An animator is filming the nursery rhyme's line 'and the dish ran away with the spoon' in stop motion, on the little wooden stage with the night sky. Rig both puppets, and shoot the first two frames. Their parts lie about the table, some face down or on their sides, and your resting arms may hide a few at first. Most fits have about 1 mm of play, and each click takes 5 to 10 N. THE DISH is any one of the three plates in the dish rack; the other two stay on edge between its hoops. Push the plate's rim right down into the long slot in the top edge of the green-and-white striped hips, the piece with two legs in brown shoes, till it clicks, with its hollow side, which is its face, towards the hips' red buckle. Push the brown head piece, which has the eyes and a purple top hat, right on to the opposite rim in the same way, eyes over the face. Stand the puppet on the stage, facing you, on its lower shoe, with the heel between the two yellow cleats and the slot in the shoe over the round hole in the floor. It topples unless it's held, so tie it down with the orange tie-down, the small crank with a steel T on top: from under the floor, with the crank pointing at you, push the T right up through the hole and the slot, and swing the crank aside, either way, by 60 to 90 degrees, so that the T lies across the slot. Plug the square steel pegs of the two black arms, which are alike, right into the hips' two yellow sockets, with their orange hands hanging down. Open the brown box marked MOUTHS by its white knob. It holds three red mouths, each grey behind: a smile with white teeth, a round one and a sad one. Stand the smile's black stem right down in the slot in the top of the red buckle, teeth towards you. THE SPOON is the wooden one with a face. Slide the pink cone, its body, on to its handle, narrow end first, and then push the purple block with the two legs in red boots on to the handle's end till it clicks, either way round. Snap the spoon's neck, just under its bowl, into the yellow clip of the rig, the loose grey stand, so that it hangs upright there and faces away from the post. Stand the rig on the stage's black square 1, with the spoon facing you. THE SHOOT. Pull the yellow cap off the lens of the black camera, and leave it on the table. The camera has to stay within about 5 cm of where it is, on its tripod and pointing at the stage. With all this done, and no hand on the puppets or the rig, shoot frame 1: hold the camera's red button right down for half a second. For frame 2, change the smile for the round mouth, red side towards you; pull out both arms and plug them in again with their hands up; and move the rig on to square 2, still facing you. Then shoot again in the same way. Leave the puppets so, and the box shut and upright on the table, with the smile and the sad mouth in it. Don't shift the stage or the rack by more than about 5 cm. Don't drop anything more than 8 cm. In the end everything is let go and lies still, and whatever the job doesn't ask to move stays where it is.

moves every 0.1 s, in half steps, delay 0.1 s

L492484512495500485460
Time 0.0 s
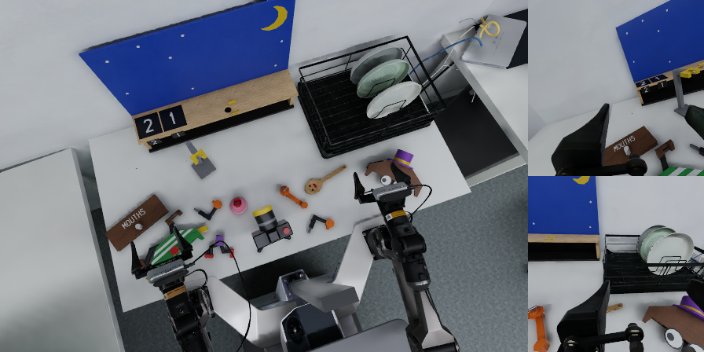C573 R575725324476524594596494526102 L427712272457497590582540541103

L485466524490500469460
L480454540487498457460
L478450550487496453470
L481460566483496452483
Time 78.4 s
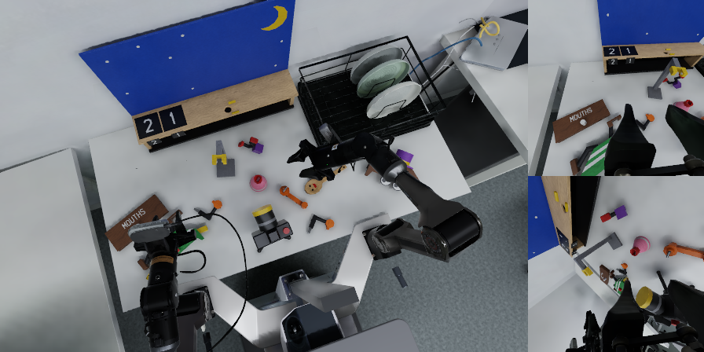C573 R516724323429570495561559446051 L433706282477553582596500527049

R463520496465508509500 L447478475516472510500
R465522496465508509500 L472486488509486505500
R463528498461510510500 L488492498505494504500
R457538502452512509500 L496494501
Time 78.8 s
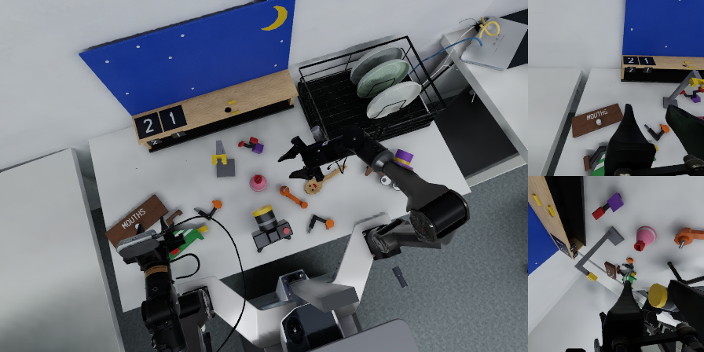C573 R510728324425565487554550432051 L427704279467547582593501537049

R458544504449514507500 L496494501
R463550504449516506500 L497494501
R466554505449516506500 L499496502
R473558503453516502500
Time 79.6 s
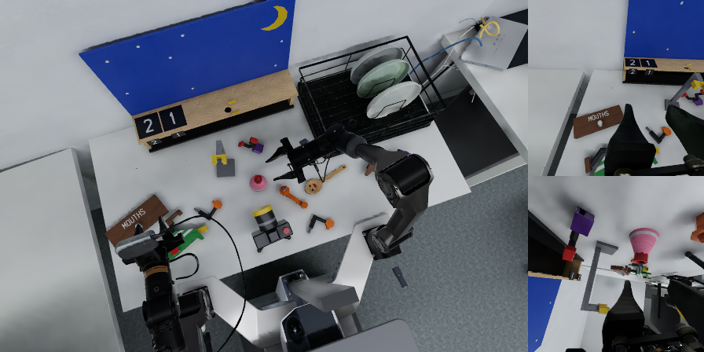C573 R501745326420555474539515409051 L426704279465545582592502539049

R496524494478506501500
R498520495480506502500
R499518496483504500500
R500518494483504500500
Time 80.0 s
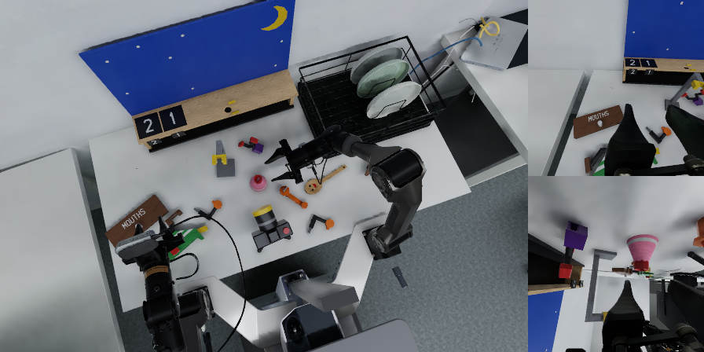C573 R500748326420553473537508407051 L426704279465545582592502539049

R502518494483504500500
R501516496485504501500
R501510496487504502500
R502504494489502502500
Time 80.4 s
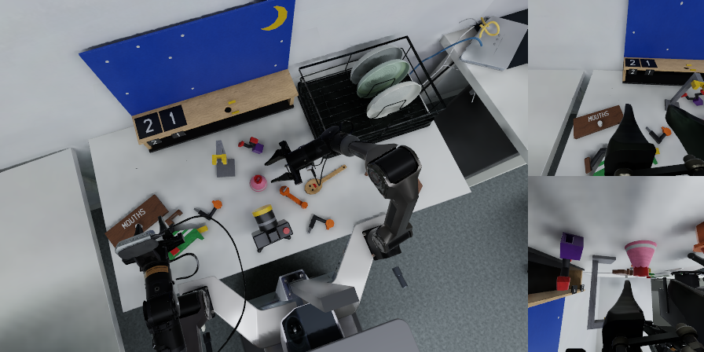C573 R500751326420553472535503406051 L426704279465545582592502539049

R502500494491502501500
R502500494493500502500
R502500494493500502500
R502500494493500502500
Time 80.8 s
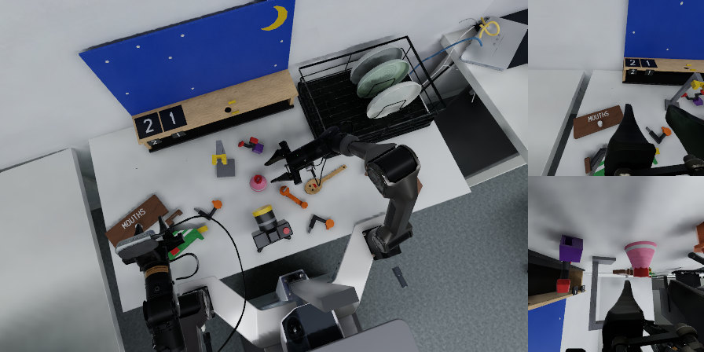C573 R500751326420552471535502406051 L426704279465545582592502539049

R503500497493500502500
R503500497
R501502498
hold
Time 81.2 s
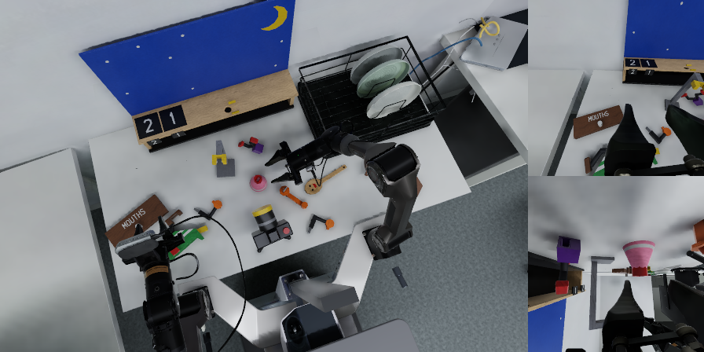C573 R500751326419551470535500406051 L426704279465545582592502539049

hold
hold
hold
R484508492502502501500
R469514487
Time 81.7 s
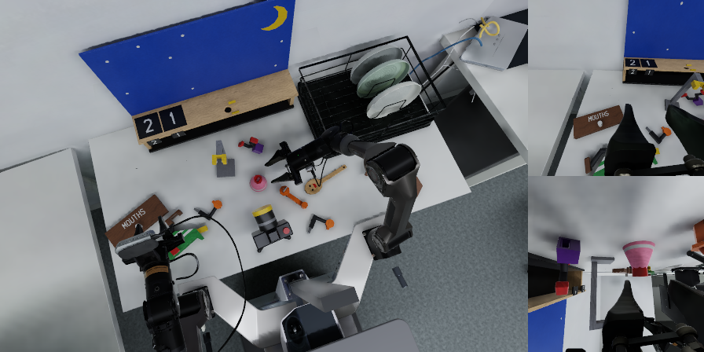C573 R500751326419550470534499406051 L426704279465545582592502539049

R467516486
R469520487
R474520491504500499500
R477518494
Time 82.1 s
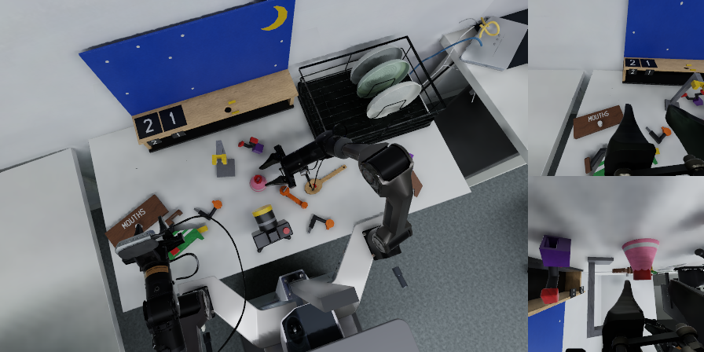C573 R495753323418549470534498406051 L426704279465545582592502539049

R480514497
R484510498
R484510498
R481508500
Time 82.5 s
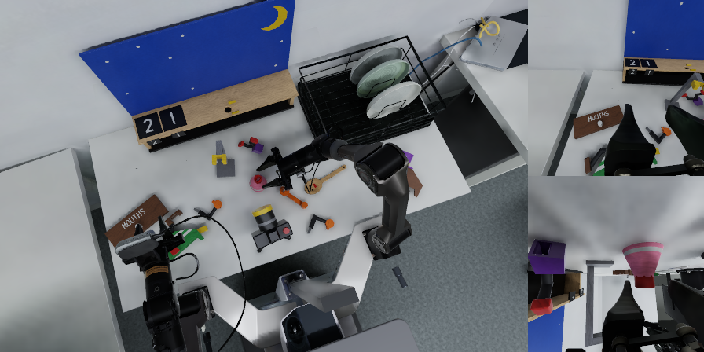C573 R493755322418549471533498406051 L426704279465545582592502539049

R481510500
R485508501
R489504502
R492502504
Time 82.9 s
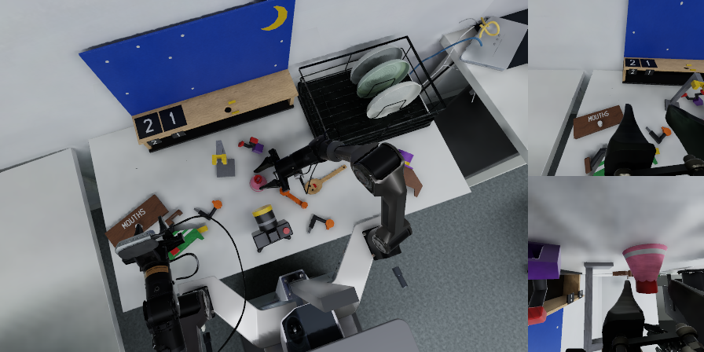C573 R491757322418549471533498406051 L426704279465545582592502539049

R494500504
R494500504
R495500502
R497502503
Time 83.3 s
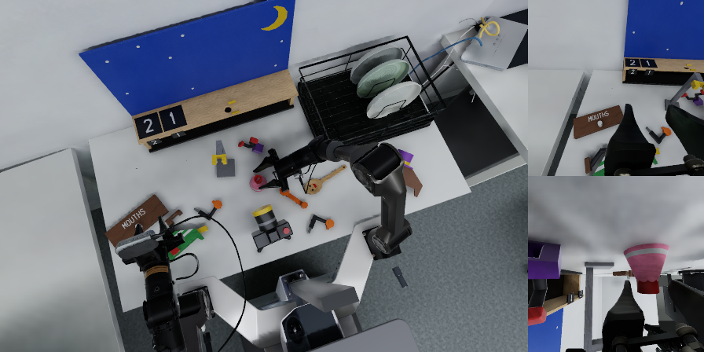C573 R490757322418550471533499406051 L426704279465545582592502539049

hold
hold
hold
hold
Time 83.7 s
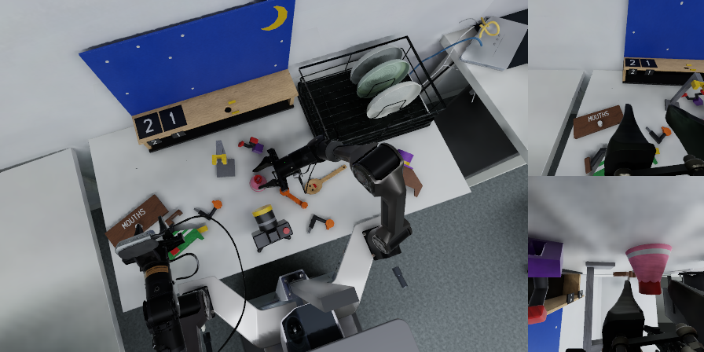C573 R490757322418550472533501406051 L426704279465545582592502539049

hold
R500500500499500502460
R500500500499500502460
R501498498500500500462
R501498498498500499472
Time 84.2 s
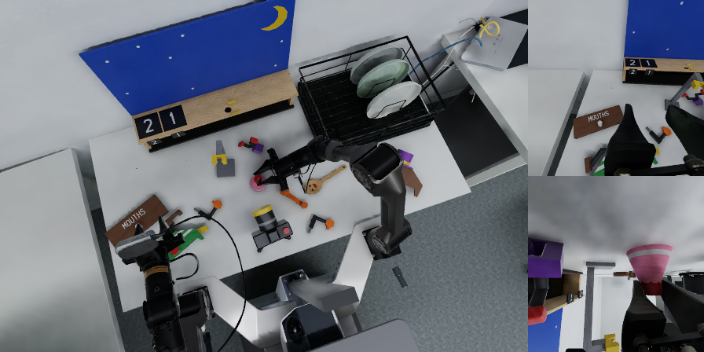C573 R490757322418550472533501406029 L426704279465545582592502539049

R501498498498500499472
R501498498498500499472
hold
hold
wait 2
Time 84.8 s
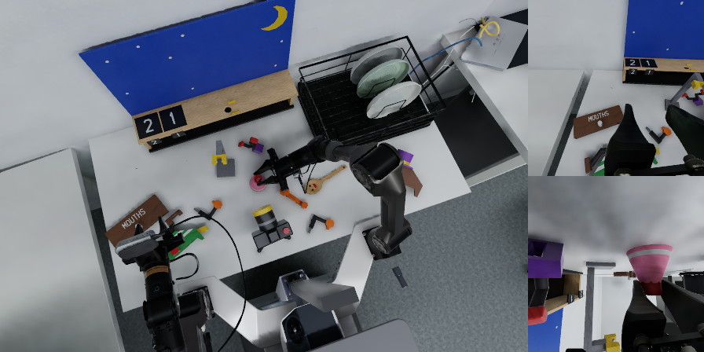C573 R490757322418550472533500405029 L426704279465545582592502539049

R501472498 L500500500500500500523
R501446498 L500500500500500500523
R497430503501498503490 L500500500500500500512
R492426506505496504490
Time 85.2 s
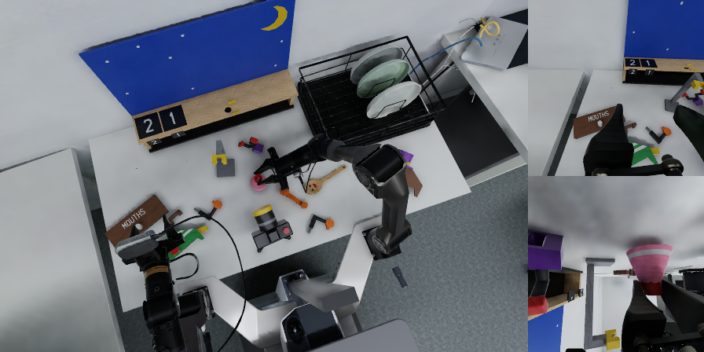C573 R490751322419551472533500406029 L426704279465545582592502539071

R485430507508494507490
R482436509510492508490
R481438510512492508490
R481438510514492507490
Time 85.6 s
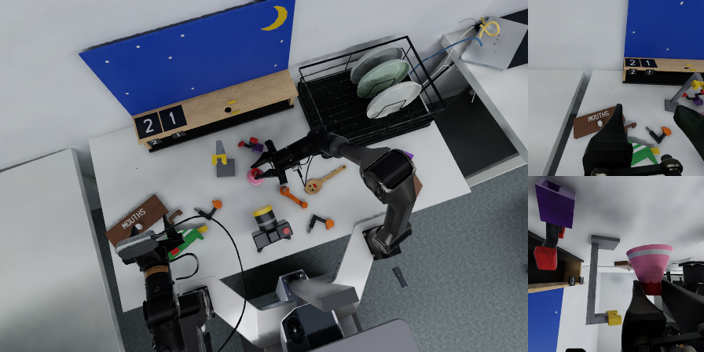C573 R488742325418549471536505407029 L426704279465545582592502539072

R486438510516490508490
R488436509516490508490
R491438507517490506490 L515486522494512498500
R495442509517492506490 L528472546490522499500
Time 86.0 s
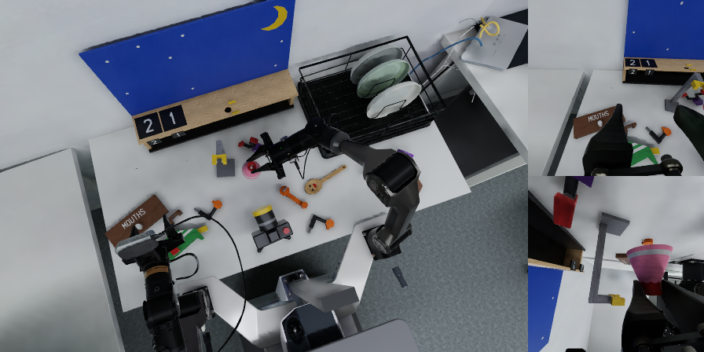C573 R486734326418549471539513409029 L426704279465546582592502538072

R497448508515494505490 L535464557487528500500
R501446509518494504490 L545466566488530498500
R505440510522494503490 L552470569486532497500
R507440511522494503490 L550476568486530497500
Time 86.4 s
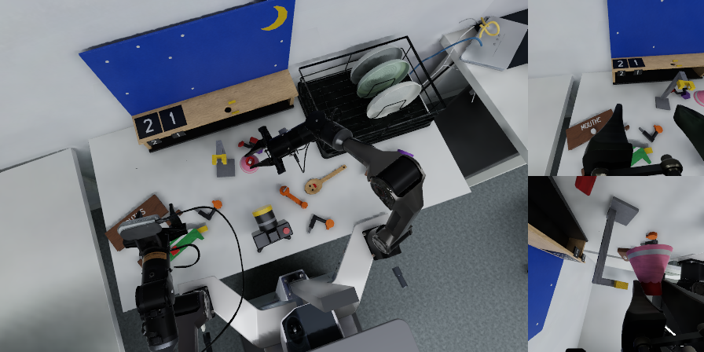C573 R485726328418550473543522412029 L432699287477551583597504524072

R514438513527494503490 L555482568487530500500
R522438516529494502490 L559488567487532500500
R529440521532494500490 L564492567488532498500
R534446525534498499490 L566498566487530500500
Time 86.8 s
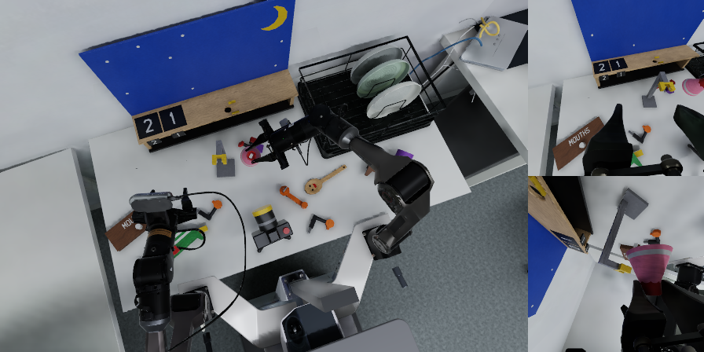C573 R487716330419553477547535419029 L441696300493559581600505505072

R540452525535498497490 L571502563487530500500
R542456525535500497490 L574506562487530500500
R531466521526500498490 L551506543492520499500
R535472521527500497490 L554508540492520499500
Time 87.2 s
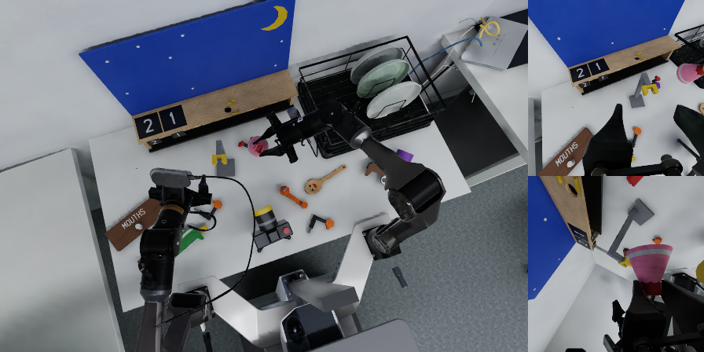C573 R492710332420558484548546425029 L451698308503564576599506491072

R540474520529500495490 L561512543492522499500
R549472524534500495490 L574516549489526500500
R538478520527500497490 L557512537494520500500
R541486516525500494490 L558516533494520500500
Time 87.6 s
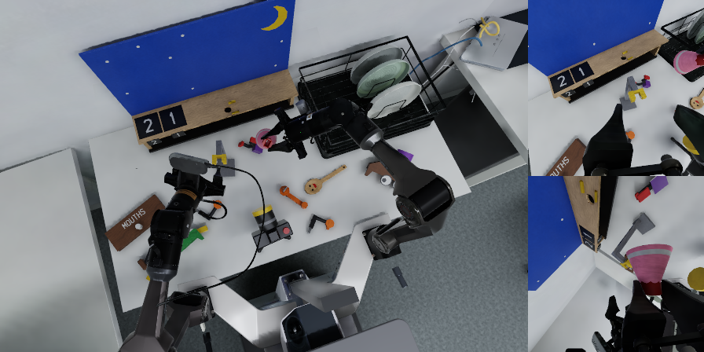C573 R498706335422562492550554432029 L460700315512568572598506479072

R545492516526500492490 L567520534494522500500
R555492517531500490490 L578526538492526499500
R543494515526500492490 L560518529494518500500
R544498513524500492490 L560520527496518499500
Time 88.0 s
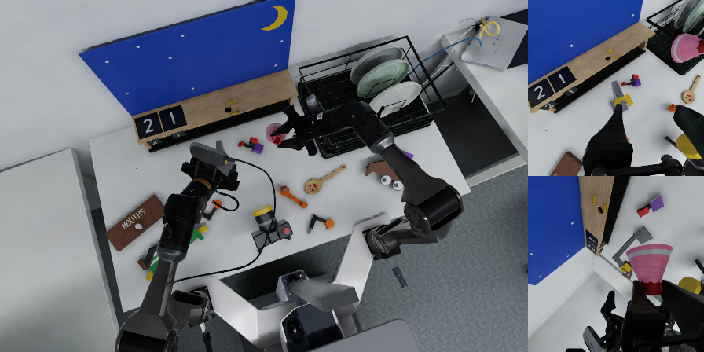C573 R506704336425566500553561442029 L471705320520573565594506465072

R549500513527500490490 L567522528496518499500
R556500515531502490490 L578530532494522500500
R543498515526502492490 L561520526498518499500
R543500517527502490490 L562522522498518499500
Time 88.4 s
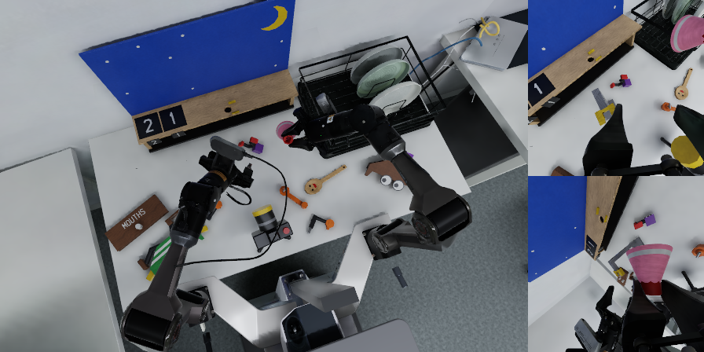C573 R513703337428569508557565450029 L481711323525576559589505456072

R547502517529500489490 L567526521498518499500
R556502515532500488490 L579534523496520499500
R543502515527500490490 L561524519499514497500
R544502513525500490490 L561526515499514497500
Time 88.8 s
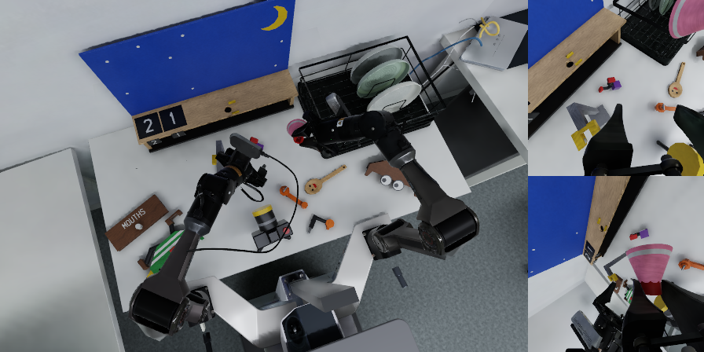C573 R520704337432572515562567459029 L491717325530579553584504447072

R549504513527500488490 L566530512499516497500
R555504513532500486490 L578538514498520499500
R542502513527500488490 L561528513498516499500
R540502512525500488490 L561530508498514499500
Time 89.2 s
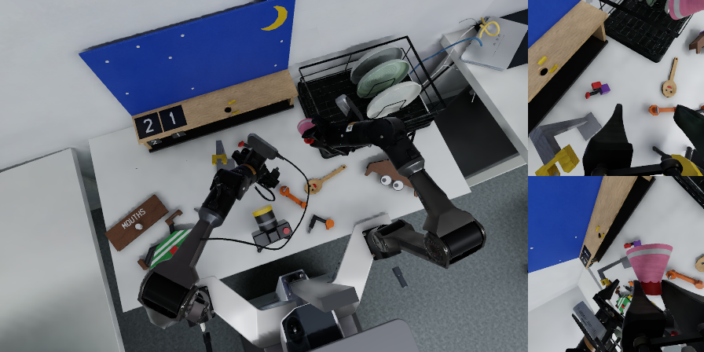C573 R527705337437574523567567468029 L500724326533581548579503439072

R545504510528498487490 L564534505499514497500
R552506510531498485490 L573544502498518499500
R541504510525498488490 L558532503499514497500
R539502509525498488490 L557534501499514497500
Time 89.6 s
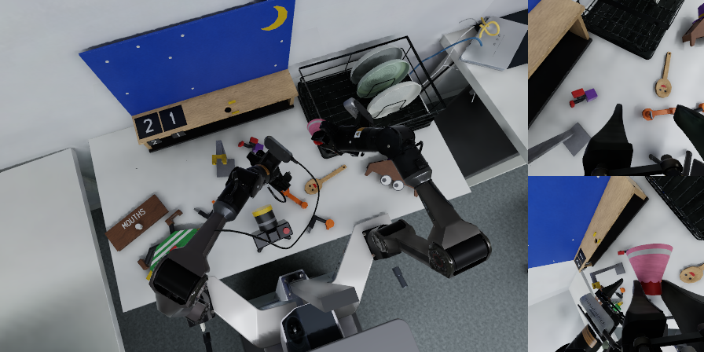C573 R533705337441575530571566475029 L508730325536583543574503433072

R542504508526498486490 L559538500499514497500
R549504506531496483490 L571548497498516499500
R538502507526498486490 L556536498500512500500
R538502507526498486490 L554536496500512500500
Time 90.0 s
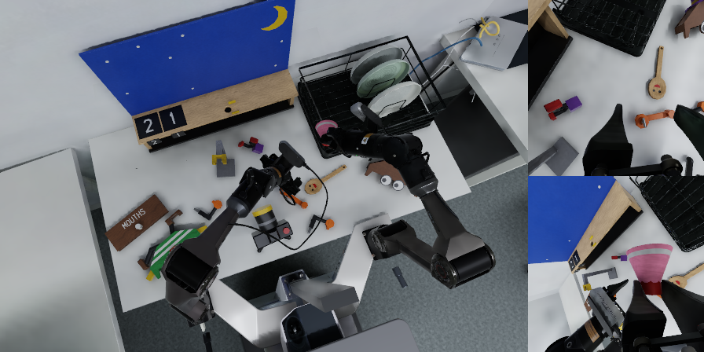C573 R540706336446575538577562486029 L518739323538585537568502426072

R538502507527496484490 L556540492499512497500
R543502504529496483490 L565550491498516499500
R534502506524496485490 L551538493499512497500
R534500506526496486490 L550540490501512498500
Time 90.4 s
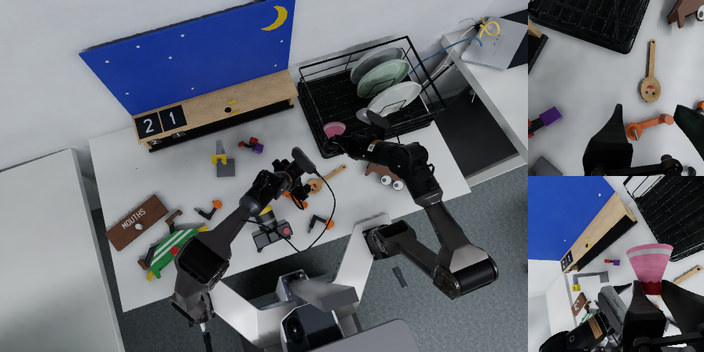C573 R544707336450575544581558493029 L524746321539586532562501422072

R537500504527496484490 L551544486500512500500
R541500504532494482490 L559554483498514499500
R548498502536492477490 L544538488498510499500
R552498501542492472490 L527516497
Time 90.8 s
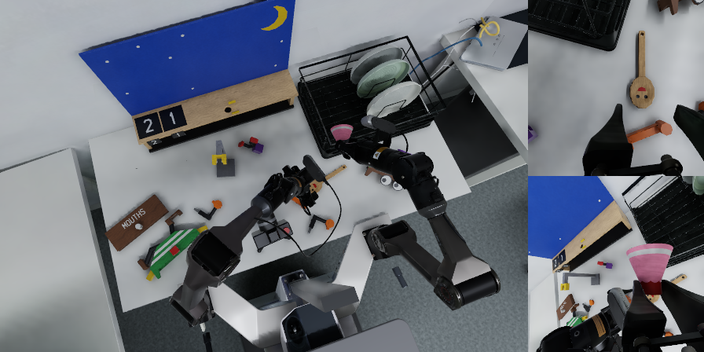C573 R550708334455573551586551503029 L531755317539588527556500417072

R553496500545490469490 L513498507
R551494499545490469490 L509490510504498495500
R547490498545488469490 L509492510504498495500
R543486498545490469490 L509492510504498495500
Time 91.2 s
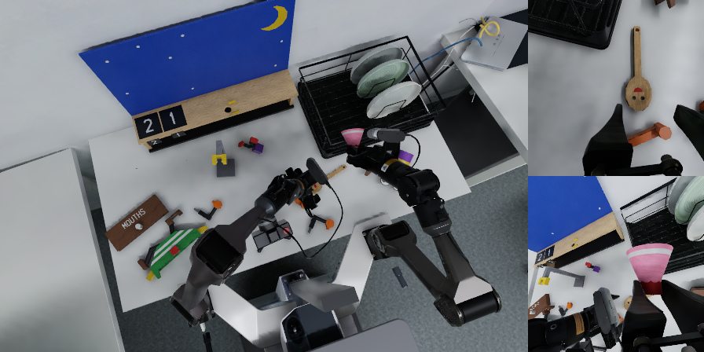C573 R559708332463567564592533519029 L533756317540588526555501416072

R529486502533492478490 L508494507
R525484502533494480490 L505496504
R521482501530492481490
R519484500530492481490
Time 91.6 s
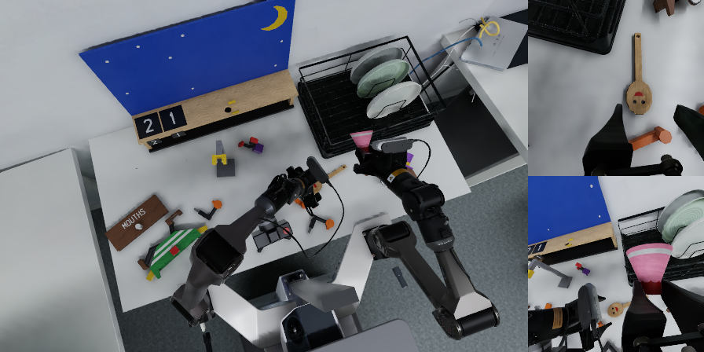C573 R563707331467560573594520526029 L534755318541587528555501417072

R512488502524494485490
R511486504524496487490
R512484502524494487490
R513482500525494488490
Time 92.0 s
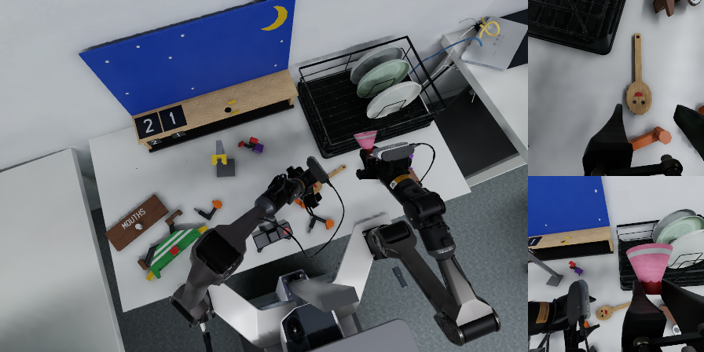C573 R566706330470555578595509531029 L534755318541587528556500417072

R511480500526492486490
R508484503520496492490
R503488503512498496490
R501490504509500499490
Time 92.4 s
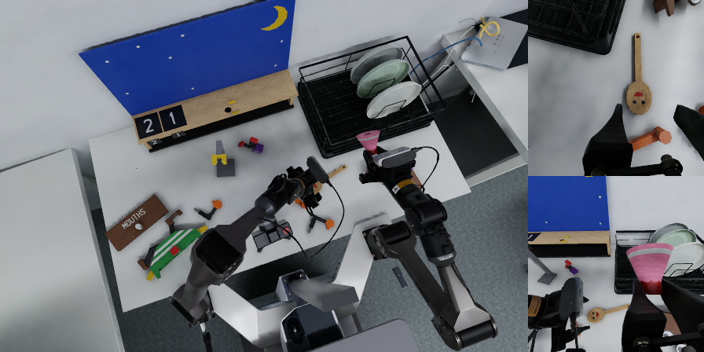C573 R567704330470549582594499534028 L534756318541587528556500417072

R498492506506500500490
R498492506506500500490
R498492506506500500490
R499494504
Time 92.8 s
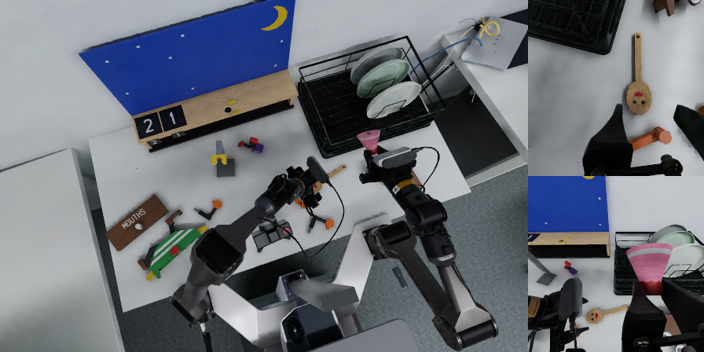C573 R567703330471548583594499534028 L534756318541587528556500417072

hold
hold
hold
hold
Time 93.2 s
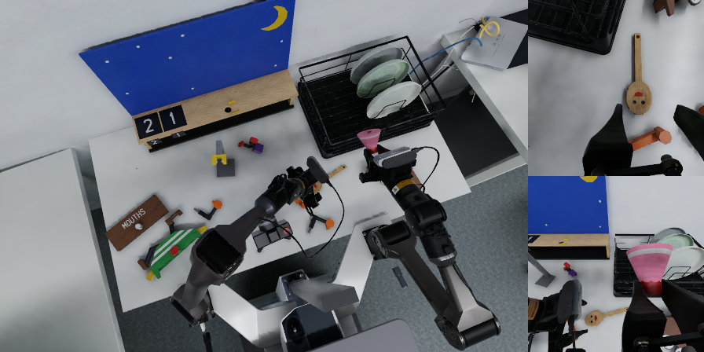C573 R567703330471547583594498534028 L534756318541587528556500417072

hold
hold
hold
hold
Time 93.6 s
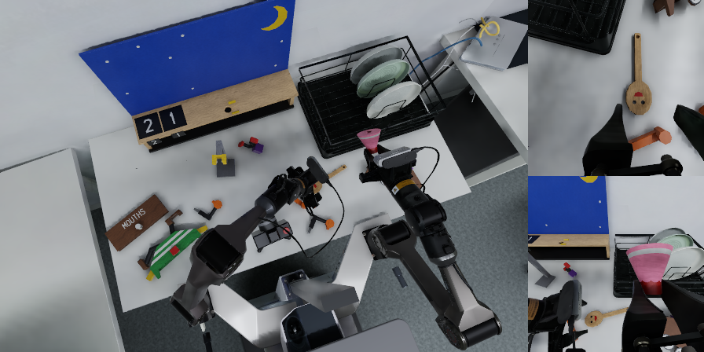C573 R567703330471547583594498534028 L534756318541587528556500417072

L509518505
L516532510
L518534510
L516530510
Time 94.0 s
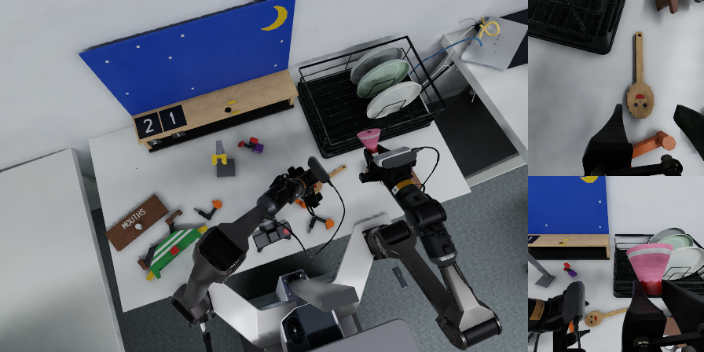C573 R567703330471547583594498534028 L535760319541587528556500417072

L514524509
L514518509
L513516507
L511512506
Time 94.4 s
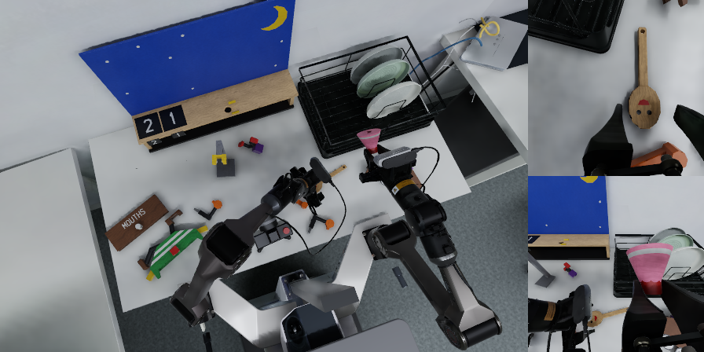C573 R567703330471547583594498534028 L537764320541587528556500417072

L509512505
L509512505
L509512505
L507508505
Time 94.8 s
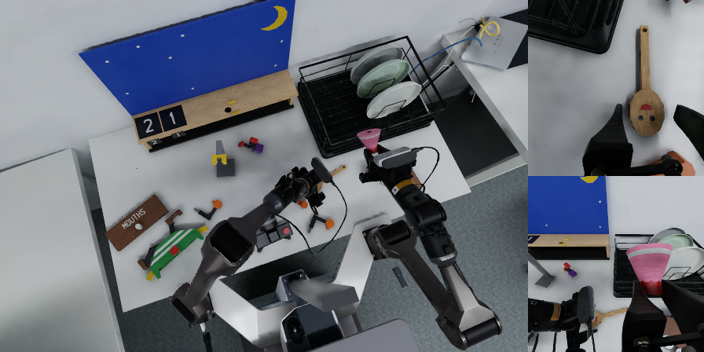C573 R567703330471547583594498534028 L538766321541587528556500417072

L505504504
hold
hold
hold
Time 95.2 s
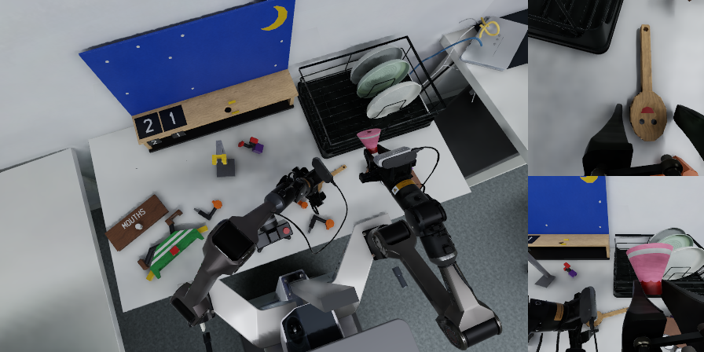C573 R567703330471547583594498534028 L539767321541587528556500417072

hold
L500498500500500500460
L500498500500500500460
L500500500500500500460
L500500500500500500460
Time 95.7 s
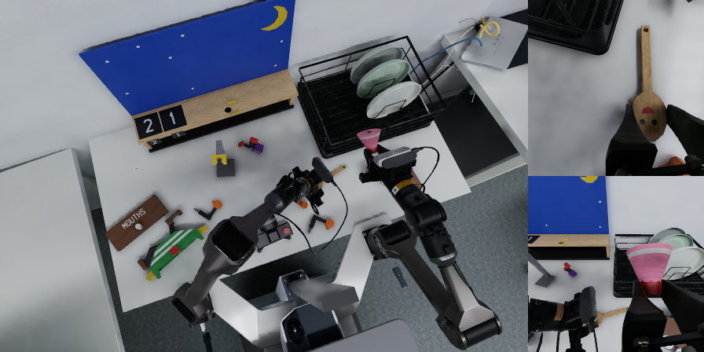C573 R567703330471547583594498534028 L539767321541587528556500417048

L500500500500500500460
L500500500500500500460
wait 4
R488474509499500508490
R478446515500498517490
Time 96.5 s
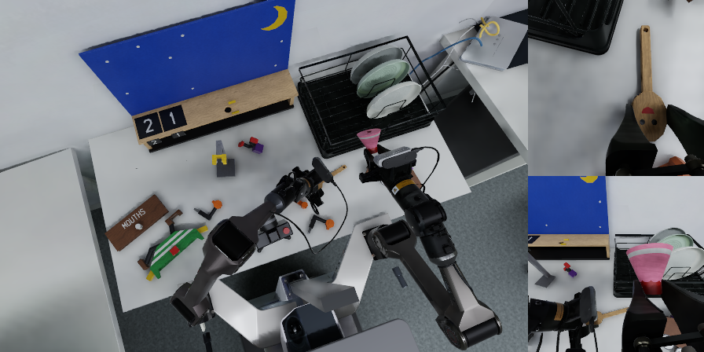C573 R567703331471547583594498534028 L539767321541587528556500417048

R467424522500498523490
R471438517499498521490
R470438519498498518490
R469434523497498520490
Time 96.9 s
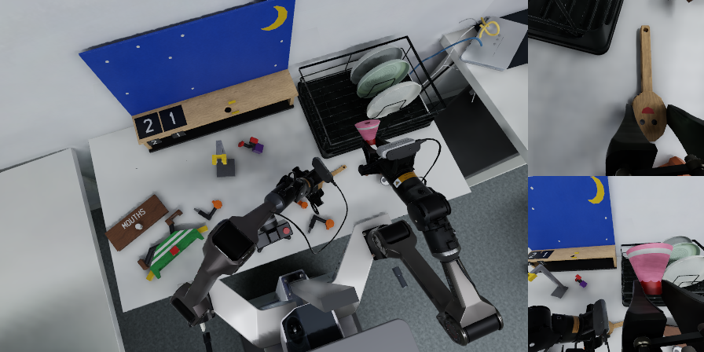C573 R563692333465543583593508535028 L539767321541587528556500417048

R462422525498498525490
R470442519499498521490
R460428524497496527490 L501474498
R451410532498492531490 L501446498
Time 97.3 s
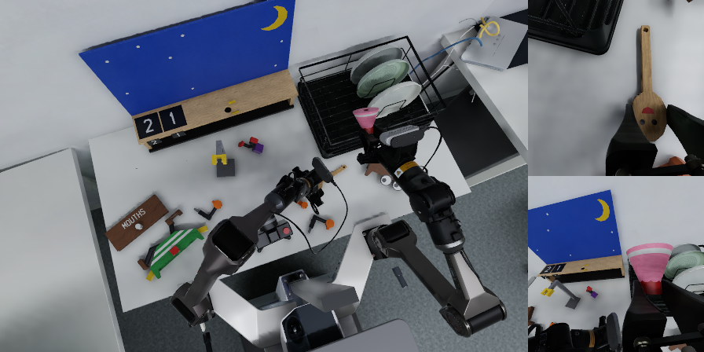C573 R558682337459539583591519536028 L539766321541587528556500417048

R439384540497490539490 L510420489496498492490
R436378543498488542490 L519400483496496486490
R433380546498486542490 L528384474492490474490
R430384548499486540490 L533376465487486466490
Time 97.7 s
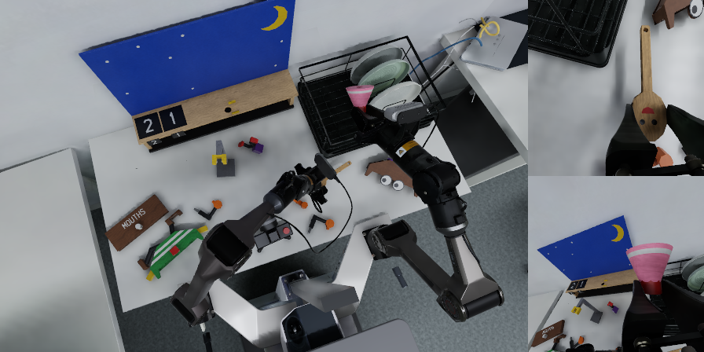C573 R549665342448530580584536540028 L541755321545585528557498418048

R430386550498484542490 L521368465485482459490
R427386551496482541490 L506362466485480457490
R422390553496478543490 L479364476487478459490
R421396555496476543490 L456372480486476461490
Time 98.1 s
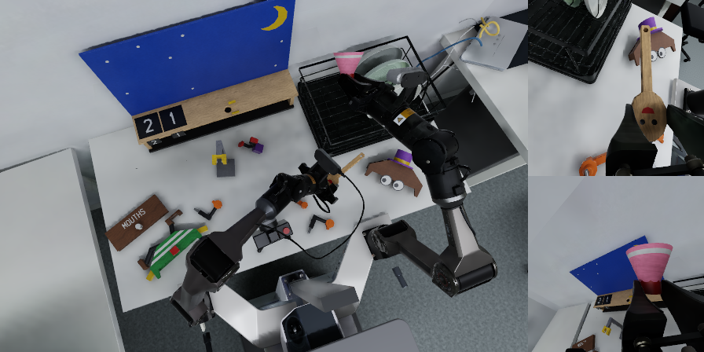C573 R535645353435518574568557546028 L546730315562573530562478425048

R432418550495476539490 L441394492486476468490
R441434547496478535490 L438414495488476473490
R447446543496480530490 L438428495490478475490
R466466530498486518490 L458456494493486485490
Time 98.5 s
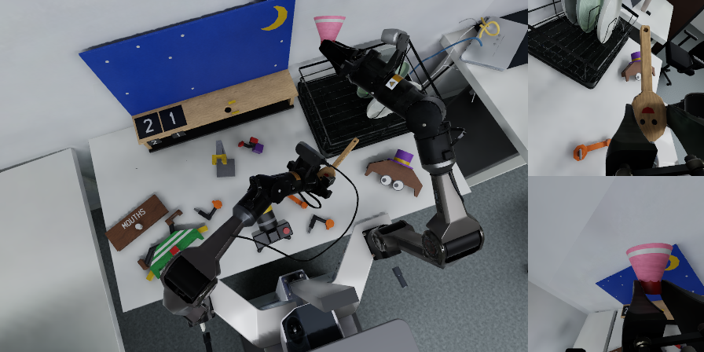C573 R525635360425506566551569551028 L538715316569564535566465433048

R465478532496486518490 L454458499493486485490
R459486539495484520490 L446454502493482483490
R451486549494482523490 L438446502492480480490
R449510554490482522490 L434442507493478478490
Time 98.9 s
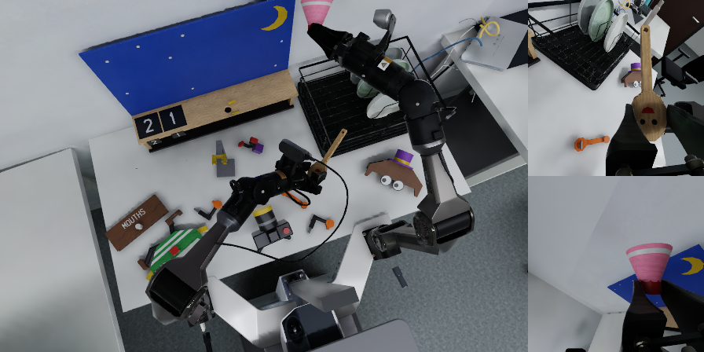C573 R519632366420500560539576552028 L531707316571558541568458440048

R451528555487484519490 L435444509495478477490
R452540551486484516490 L438450508493478476490
R460552543486488510490 L445454512493478476490
R467562533488492504490 L449454518495478477490
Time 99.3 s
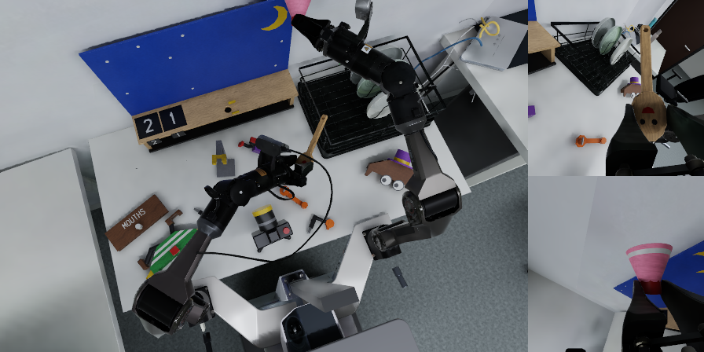C573 R511638375416498554528584547028 L521697319572549549569448450048

R470570525487494502490 L450454521495478477490
R479552518491496501490 L465470515495484483490
R483558513490496499490 L466464524497482480490
R484566509491498495490 L467458533496478475490
